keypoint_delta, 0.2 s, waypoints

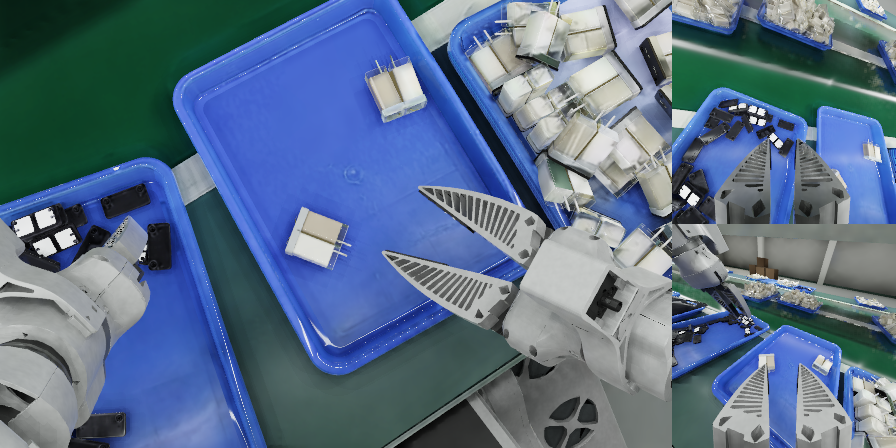R 71 664 130, -70 54 47, 49 -11 86, 53. L -196 674 115, -7 88 47, 77 -26 59, 44. Camera 767, 0 98 20, 100 0 0

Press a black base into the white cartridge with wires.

R489505502502499498496503492 L496498516506505494494502493
